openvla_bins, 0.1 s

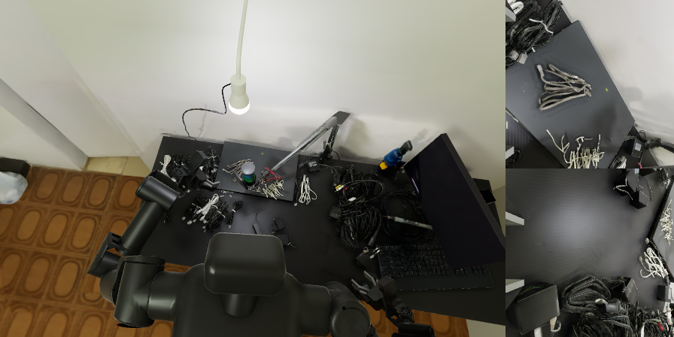R 411 423 1126, -39 -30 87, 87 -44 24, 55. L -167 21 1199, 53 -12 84, 64 71 -30, 107. Camera 1261, 2 -41 -91

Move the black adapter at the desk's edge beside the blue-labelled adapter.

134 136 122 128 128 125 130 128 128 128 128 128 128 254
